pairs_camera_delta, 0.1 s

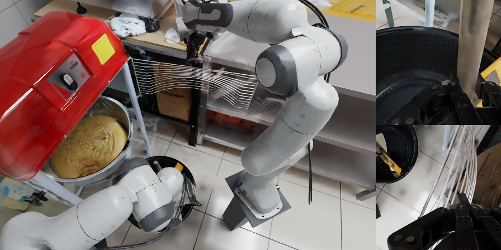R 0 -306 1032, -31 57 76, -17 -82 55, 0. L -135 316 1274, -21 -36 91, 95 -31 10, 24. Camera 1598, 0 -56 -83

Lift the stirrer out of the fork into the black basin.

L: position x=-1 y=+3 z=+6 rotation rx=+0.1 ry=-0.1 rz=+0.1 grip=-24
